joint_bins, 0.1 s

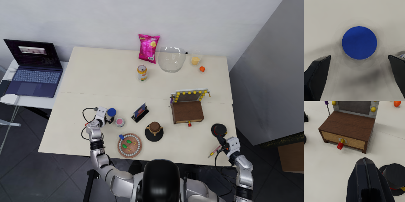R joints 38 -67 -47 -16 62 22 42, 244 -297 174, 80 43 -42, 47 -88 0, 0. L joints -30 48 11 24 -6 46 -49, 359 325 42, 67 -21 -71, -29 -96 1, 73. Camera 56 42 1001, 40 2 -92, 7 -100 1

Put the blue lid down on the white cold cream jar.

128 128 128 128 128 128 128 0 121 124 125 143 131 119 130 228
